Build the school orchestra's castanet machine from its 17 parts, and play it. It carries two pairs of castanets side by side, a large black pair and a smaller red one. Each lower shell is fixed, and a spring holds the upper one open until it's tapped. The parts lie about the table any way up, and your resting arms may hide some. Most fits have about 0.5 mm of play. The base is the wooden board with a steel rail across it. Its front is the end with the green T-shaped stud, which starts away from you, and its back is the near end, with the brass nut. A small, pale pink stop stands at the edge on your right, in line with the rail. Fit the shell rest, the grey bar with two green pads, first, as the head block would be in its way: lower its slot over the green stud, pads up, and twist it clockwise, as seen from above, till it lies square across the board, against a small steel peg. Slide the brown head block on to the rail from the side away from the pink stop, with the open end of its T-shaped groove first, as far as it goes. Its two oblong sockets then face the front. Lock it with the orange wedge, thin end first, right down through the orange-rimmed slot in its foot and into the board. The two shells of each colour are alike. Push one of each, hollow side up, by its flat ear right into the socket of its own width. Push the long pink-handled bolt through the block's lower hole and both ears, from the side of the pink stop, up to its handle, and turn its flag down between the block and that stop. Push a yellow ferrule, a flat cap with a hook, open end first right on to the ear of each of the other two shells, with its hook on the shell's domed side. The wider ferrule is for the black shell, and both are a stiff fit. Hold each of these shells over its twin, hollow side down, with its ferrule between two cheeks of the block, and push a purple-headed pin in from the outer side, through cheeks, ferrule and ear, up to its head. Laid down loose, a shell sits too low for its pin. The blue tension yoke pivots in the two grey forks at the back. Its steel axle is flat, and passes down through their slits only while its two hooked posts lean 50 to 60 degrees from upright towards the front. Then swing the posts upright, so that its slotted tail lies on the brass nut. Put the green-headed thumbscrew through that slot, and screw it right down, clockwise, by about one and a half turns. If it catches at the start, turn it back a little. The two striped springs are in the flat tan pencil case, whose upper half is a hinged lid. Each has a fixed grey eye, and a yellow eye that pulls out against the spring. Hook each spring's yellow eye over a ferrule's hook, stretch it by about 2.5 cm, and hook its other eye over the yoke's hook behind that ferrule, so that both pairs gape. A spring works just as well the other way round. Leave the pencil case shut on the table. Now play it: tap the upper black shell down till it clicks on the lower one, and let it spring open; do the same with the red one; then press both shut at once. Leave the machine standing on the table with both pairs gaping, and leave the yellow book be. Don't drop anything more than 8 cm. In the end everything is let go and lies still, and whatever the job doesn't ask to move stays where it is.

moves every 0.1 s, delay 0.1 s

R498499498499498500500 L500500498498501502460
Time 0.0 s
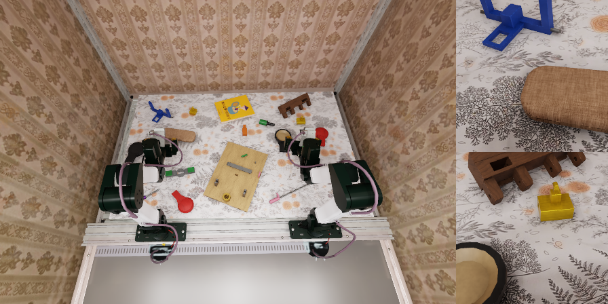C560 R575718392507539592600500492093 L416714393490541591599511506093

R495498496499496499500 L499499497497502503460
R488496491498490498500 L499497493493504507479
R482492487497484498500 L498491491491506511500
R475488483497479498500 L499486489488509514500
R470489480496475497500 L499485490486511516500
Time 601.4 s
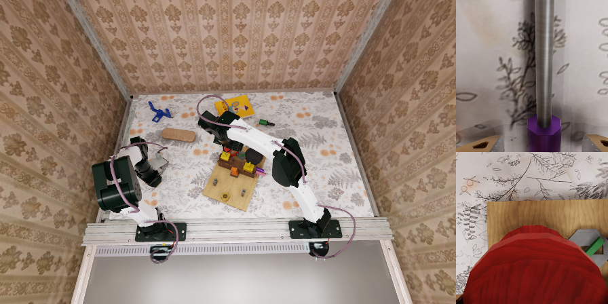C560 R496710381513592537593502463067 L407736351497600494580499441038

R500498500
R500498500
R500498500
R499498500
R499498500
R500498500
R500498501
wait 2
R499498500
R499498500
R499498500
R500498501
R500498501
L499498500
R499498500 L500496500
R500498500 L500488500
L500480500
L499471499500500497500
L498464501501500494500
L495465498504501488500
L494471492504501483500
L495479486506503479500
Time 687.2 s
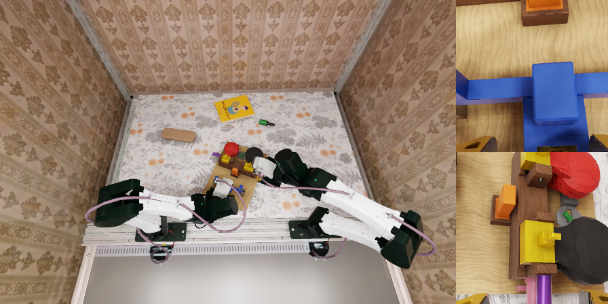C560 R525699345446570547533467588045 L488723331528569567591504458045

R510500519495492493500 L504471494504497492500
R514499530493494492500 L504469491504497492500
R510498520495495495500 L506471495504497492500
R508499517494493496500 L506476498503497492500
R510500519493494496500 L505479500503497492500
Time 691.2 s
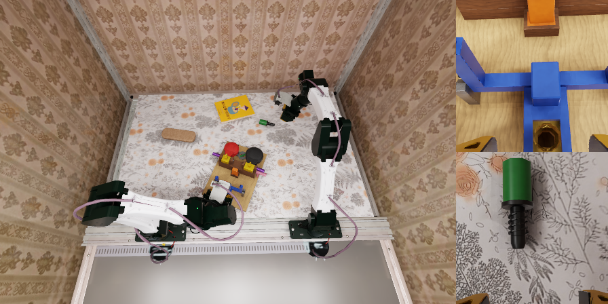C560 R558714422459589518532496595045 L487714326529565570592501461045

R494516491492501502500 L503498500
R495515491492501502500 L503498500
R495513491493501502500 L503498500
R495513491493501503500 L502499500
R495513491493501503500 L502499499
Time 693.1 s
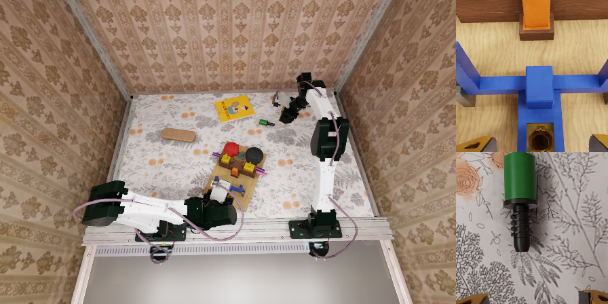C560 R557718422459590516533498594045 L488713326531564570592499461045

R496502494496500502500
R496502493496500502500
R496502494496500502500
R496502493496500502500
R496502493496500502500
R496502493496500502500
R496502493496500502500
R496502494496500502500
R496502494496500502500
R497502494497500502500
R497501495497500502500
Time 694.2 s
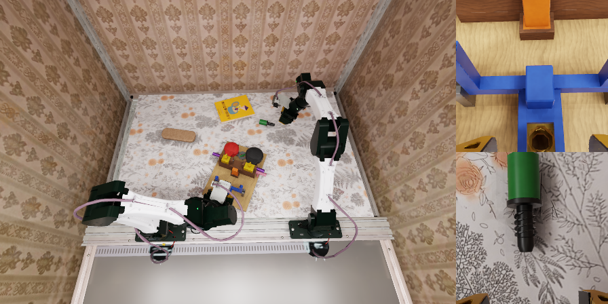C560 R557718422459590514533500594045 L488713326530564570592500461045

R497501496497500502500
R497501496498500502500
R497500496498500502500
R497500496
R497500496
R497500496
R497500496
R497500496
R495504497
R493508498
R488517501
R484525504
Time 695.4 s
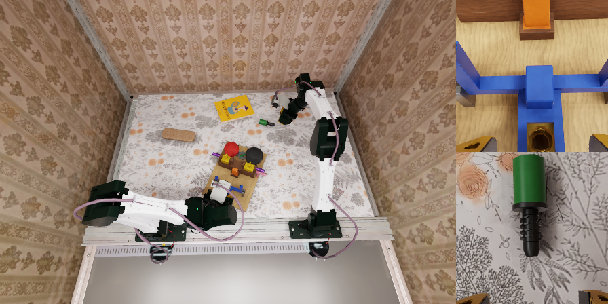C560 R556719421458590513533502594045 L488713326530564570592500461045

R482532507
R484533510
R489527512
R493521513504501500500
R495517513504501500500
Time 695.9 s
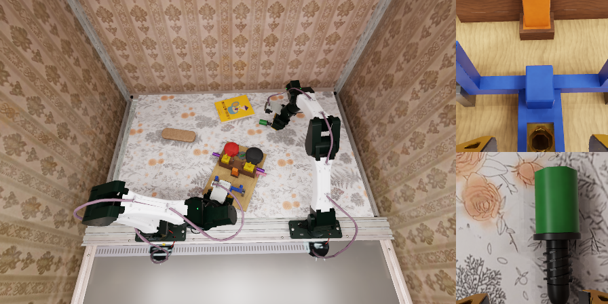C560 R549729420457590508532506595045 L488713326530564570592500461045

R495516511504501500500
R497513510503500500500
R497512508
R497511508
R497509509503500500500
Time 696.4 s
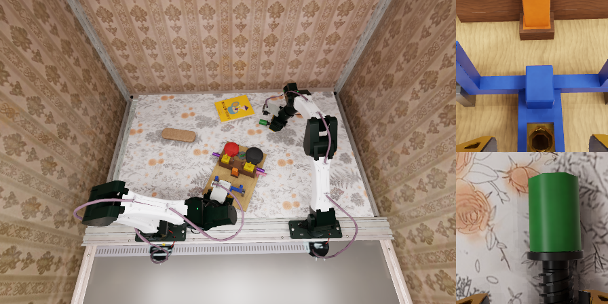C560 R547733421457590509532506594045 L488713326530564570592500461045

R497510509503500500500
R497511508503500500500
R497510508503500500500
R498508508503500500500
R499507507
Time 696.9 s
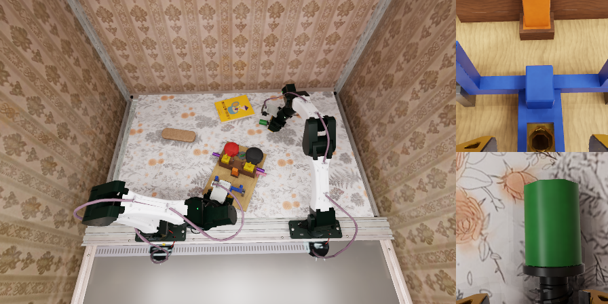C560 R546735422457590510532505595045 L488713326530564570592500461045

R500507506
R500506506
R500505506
R500505506
R500505506
R500505506
R500505505
R500505505
R500505505
R500505505
R500505505
R500505504
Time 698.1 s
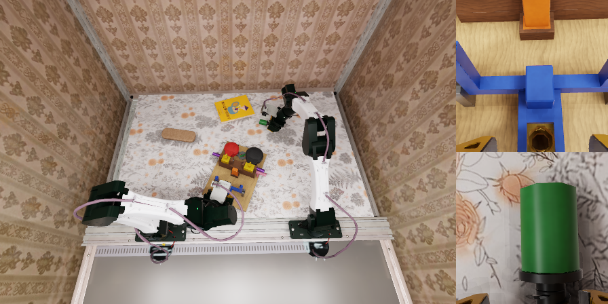C560 R546735423457590510532505595045 L488713326530564570592500461045

R500505504
R500505503
R500505503
R500504503
R500504503
R500504503
R500504503
R500504503
R500504503
R500504503
R501504502
R501503502
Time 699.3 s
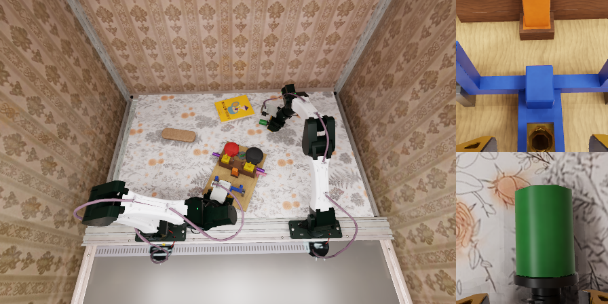C560 R546736423457589511532504595045 L488713326530564571592500461045

R501502501
hold
hold
hold
R501500501500500499460
R501500500500500499460
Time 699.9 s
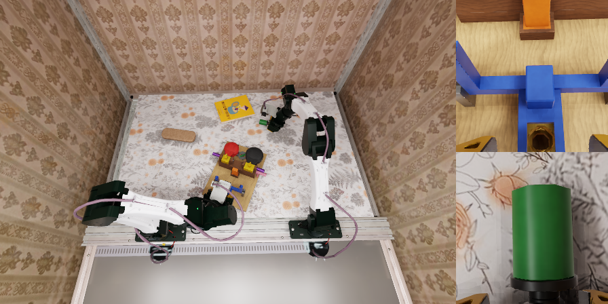C560 R546737423457589511532504595034 L488713326530564571592500461045

R501500500500500499477
R501500500500500499482
R501500500500500499482
R501500500500500499482
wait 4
R501497500 L498496502498499499509
R501493500 L496492503496497499509
R499485499501500500490 L492480506490494497505
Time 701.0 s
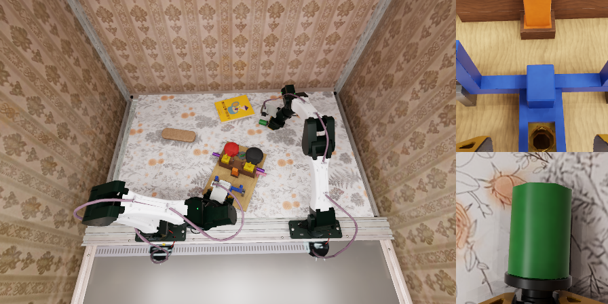C560 R546737423457589511532504595018 L488713326530564570592500461051

R498476498503500500490 L489469508485492493500
R490466490507499502490 L485460509480490490500
R482457482511499504490 L481459507477490490500
R474450476515498506490 L480466503477491492500
R469444482521497508490 L481473499477493493500
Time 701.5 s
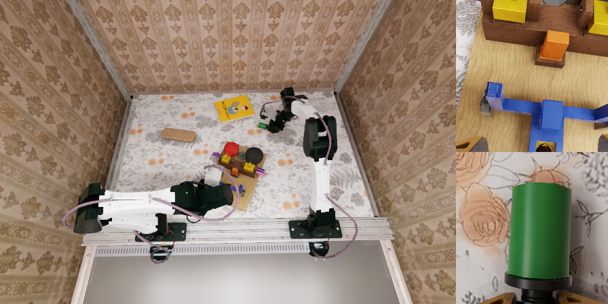C560 R543736416456590509531506595018 L484697333528571565596485474053

R468442491525497511490 L482479496478495493500
R469444493526497513490 L484477496480496491500
R468445492525497514490 L486474496481496489500
R467446490525497515490 L488471496482496487500
R465444489525496516490 L489469497483496486500
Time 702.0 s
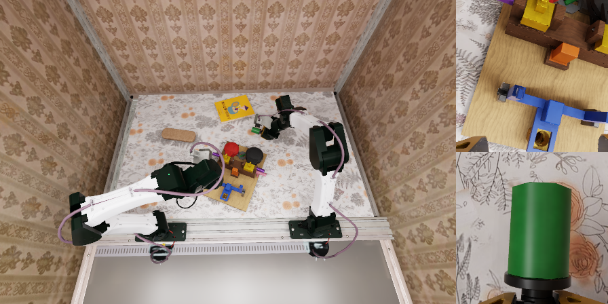C560 R533727404450584521527492596018 L477686336528580553596473490053

R464442488525495518490 L490468497483496485500
R465442489524495518490 L491468496484496485500
R465442488523494519490 L492467496485497483500
R465441486523494519490 L492467495485498483500
R466442485522494519490 L493468496486498483500
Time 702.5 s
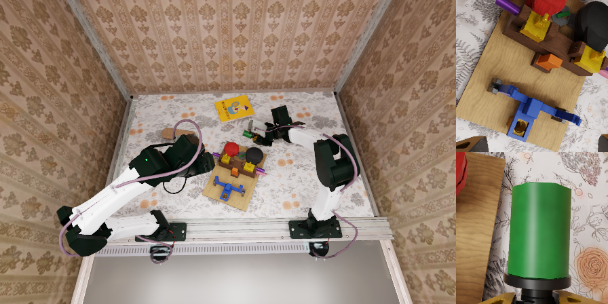C560 R522719394438572532524479595018 L471672340535581546590457507053

R466441483522493520490 L495466496487499482500
R466440482522493521490 L497466496488500481500
R468441483521493521490 L499468497489501482500
R468440481521493521490 L502473496491503483500
R468438480521492522490 L505478497492504484500
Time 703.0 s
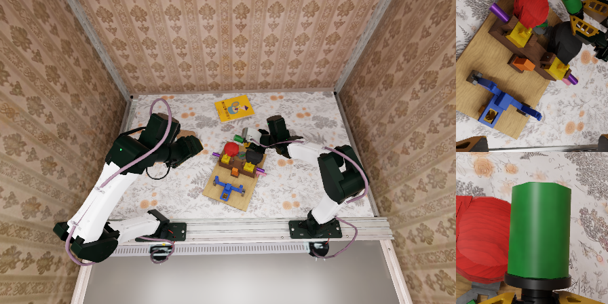C560 R510711383425556535521469593018 L464659344545578543578442523053

R470439480520492522490 L507482497493505486500
R470438478520491523490 L511489499495505488500
R470437477519491523490 L515496500497506490500
R473439477519492522490 L516500501498506492500
R473437475519491523490 L517506504498505493500
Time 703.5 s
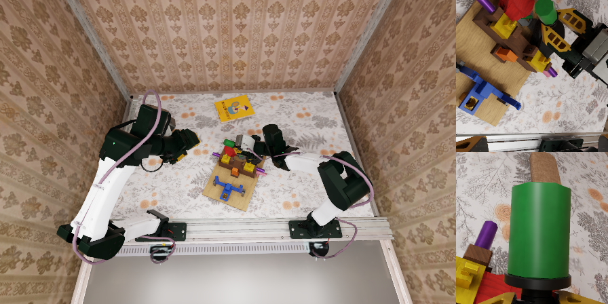C560 R499704374414539533518463591018 L464655345552577538572437528053

R474437475518491524490 L519510507498504494500
R476438475517491523490 L520512508498504495500
R485444483515494519490 L517507507499503494500
R489450485513495518490 L516505507500503494500
R491455487512495516490 L515505507500502494500
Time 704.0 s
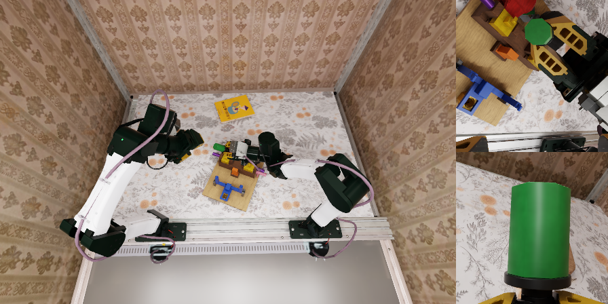C560 R489694365406521527516457589018 L466659347552578536573438529053

R490457485512495516490 L515506506500502495500
R491461485511495514490 L515506506500502495500
R493466487509496513490 L513505506500502495500
R495471490508496511490 L512504506500502495500
R496474492507497510490 L511504505500502495500
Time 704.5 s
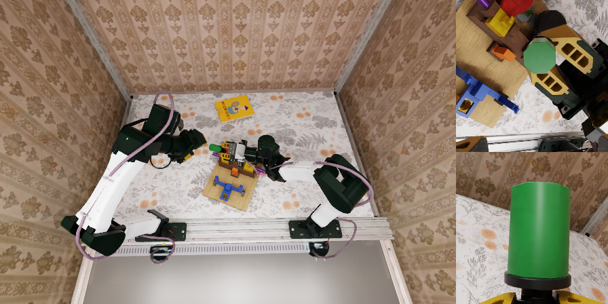C560 R485688361403509523516453587018 L468661348553578535573438529053

R497475492507497510490 L511504505500502495500
R497474491507497510490 L511505504500502495500
R497474491507497510490 L511504504500502495500
R499476493507498509490 L511504503499502496500
R500478494506498508490 L510502503500502496500
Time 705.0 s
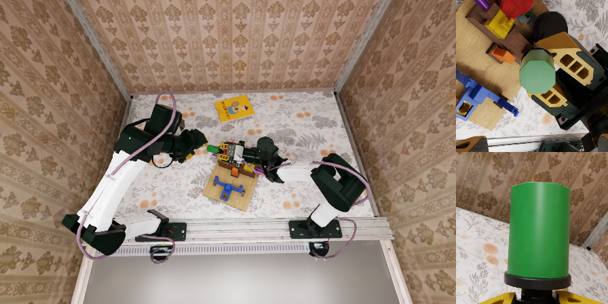C560 R482686359402505520516452586018 L469662349553578535573438529053

R502479496506499507490 L510501503500502495500
R502480496505499506490 L509500503500501495500
R502481496505499506490 L509500503500501495500
R502481496505499506490 L508500502500502495500
R502481496505499506490 L508500502501502495500
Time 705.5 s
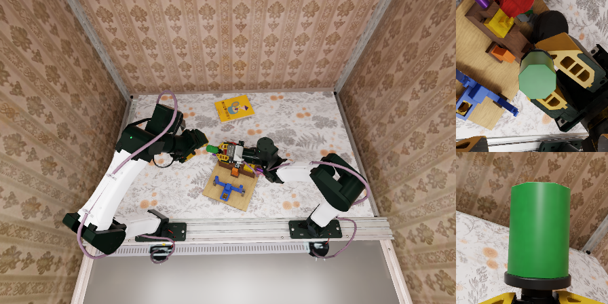C560 R482685358402503520516452586018 L469663349553578534573438530053

R502481496505499506490 L508500502501502496500
R503481497505499506490 L508500502501502496500
R503482497505499505490 L508500502500502496500
R502485497504499504490 L508500502500502496500
R502486498504500504490 L508500502500502495500
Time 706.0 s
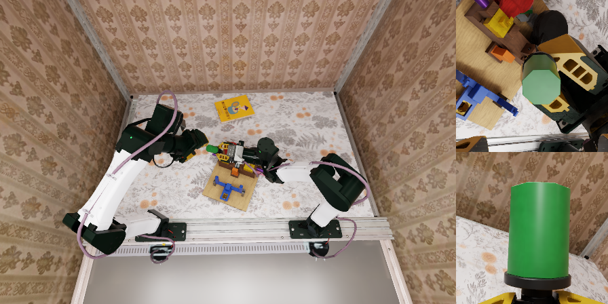C560 R482684358402501519516451586018 L469663349553578534573438530053

R503486498504500504490 L508500502501502495500
R503487498504500504490 L508500502501502495500
R502488498503500503490 L508500502501502495500
R502488499503500503490 L508500502500502495500
R502488499503500503490 L508500501500502496500
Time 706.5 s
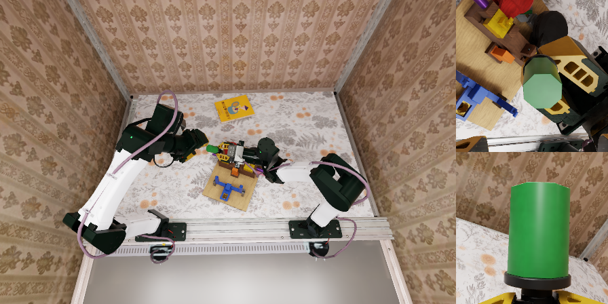C560 R482683358402500519516451585018 L470663349553578534572438530053

R502488499503500503490 L506499501500501496500
R502488499503500503490 L506499501501501496500
R502488499503500503490 L506499501501502496500
R502488499503500503490 L506499501500502496500
R502488499503500503490 L506498500500502496500
R502489499502500503490 L506498500500501496500
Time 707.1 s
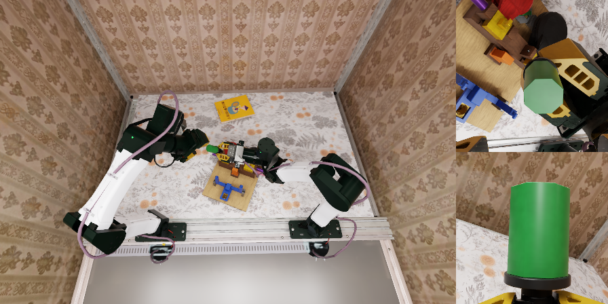C560 R482683358402500519517450585018 L470663350553578535572438530053

R502491499 L506498500500501496500
R502492499 L506498500500502496500
R502493499 L506498500501502496500
R502493500 L506498500501502496500
R502494500 L506498500500502496500
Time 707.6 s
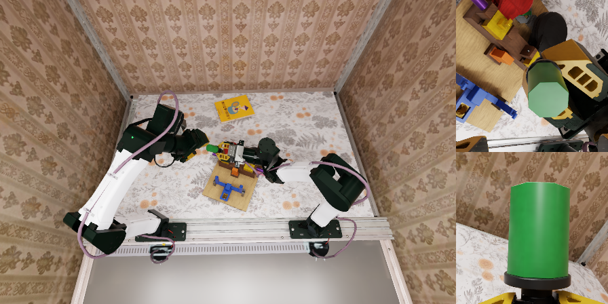C560 R482682358402498519517450585018 L470663350553578535572438530053

R502494500 L505498500500502496500
R502494500 L505498500500502496500
R502494500 L505499500500502496500
R502494500 L506498499500502496500
R502494500 L506498499500502496500
R501495500 L506498500500502496500
R501498500 L505498500500502496500
L505498500500502496500
L505498500500502496500
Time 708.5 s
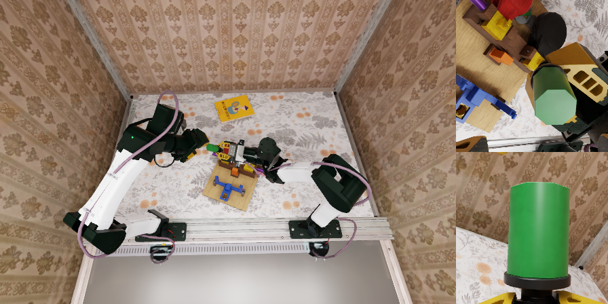C560 R482680357402497519518449584018 L470663350553577535572437530053

L506498499500502496500
L506499499500502496500
L505499499500502497500
L505499499500501497500
L505499499500501497500
L505499499500501497500
L506500500500502497500
L507502501499502498500
L511506503498503499500
L515511506496503500500
L517513507496504500500
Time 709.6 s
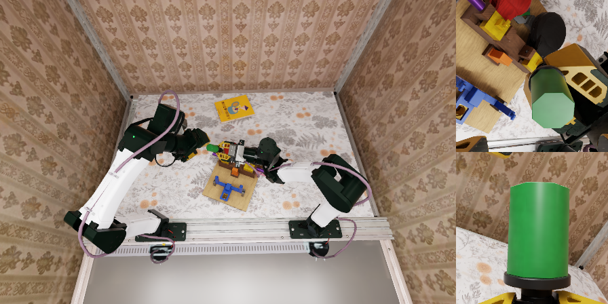C560 R482680357402497519518449584018 L471664350553578534573438530053

L516511508497503499500
L512505505499502498500
L510505503
L510506503
L510509503
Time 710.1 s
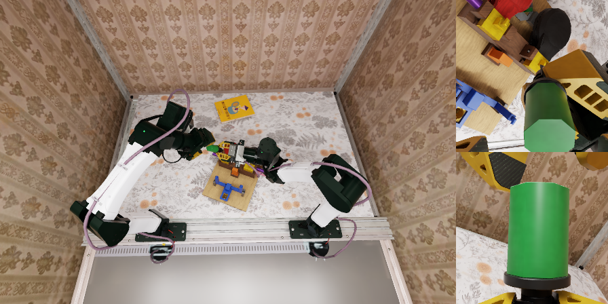C560 R482680357402497519518449584018 L474668353552580530574440530053

L510509503
L509507503
L508507504
L508507504
L508508503
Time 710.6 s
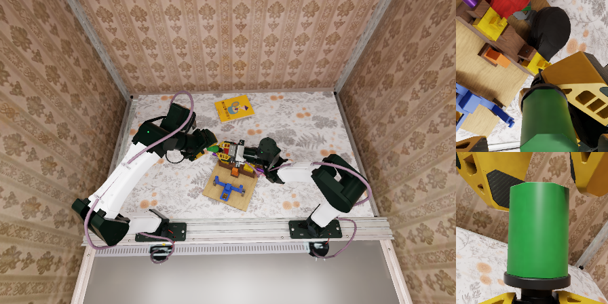C560 R482680357402497519518449584018 L476670353553579530574439529053

L507507503
L506505503
L505504502
L504504502
L504504501
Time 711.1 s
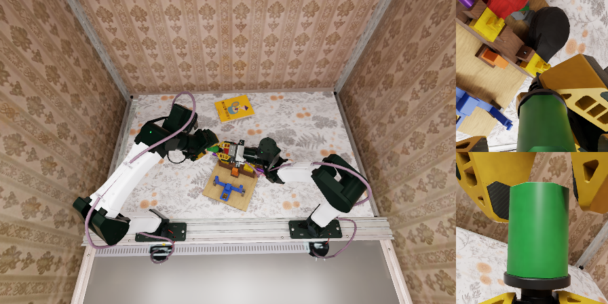C560 R482680357402497519518449584018 L477671354554579530574439529053

L504504501
L504504501
L504504501
L504504501
L504504501
L503503501
L502501500
hold
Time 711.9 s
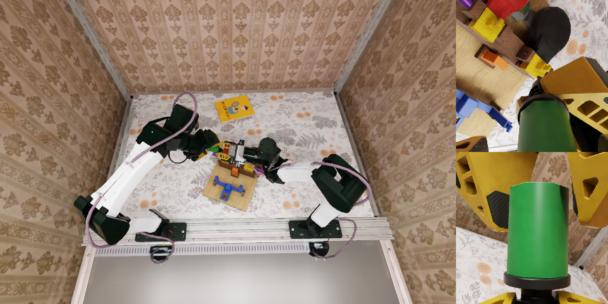C560 R482680357402497519518449584018 L478672354554579530574439530053

hold
hold
hold
L500500500500500500460
L500500500500500500460
L500500500500500500466
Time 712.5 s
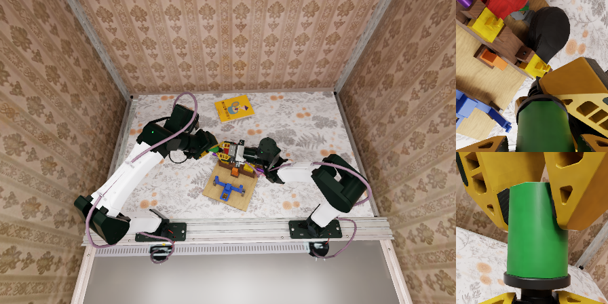C560 R482680357402497519518449584018 L478672354554579530573439530030

L500500500500500500475
L500500500500500500475
L500500500500500500475
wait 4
R500500500501500500530
R500500500501500500530
R500500500501500499523
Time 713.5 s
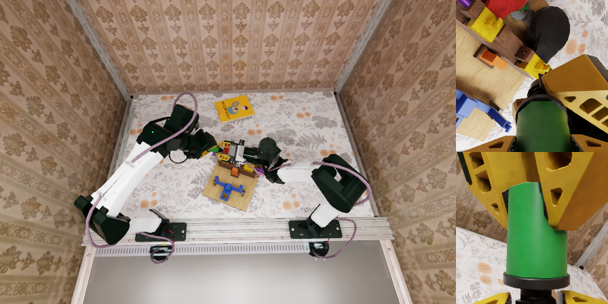C560 R482680357402497519518449584035 L478672354554579530573439530025

hold
hold
hold
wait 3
R499503500
R499503500
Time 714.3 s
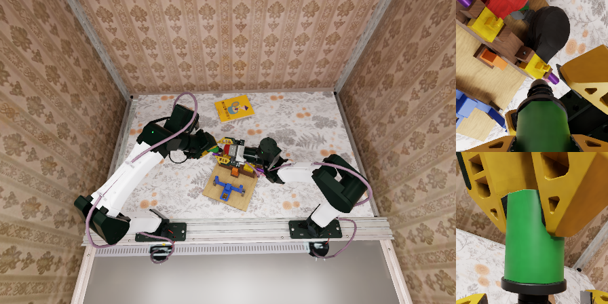C560 R482680357402496519518448584047 L478672354554579529573439530025

R499502501
hold
hold
hold
R500501500 L499499500
R502500500 L498499500
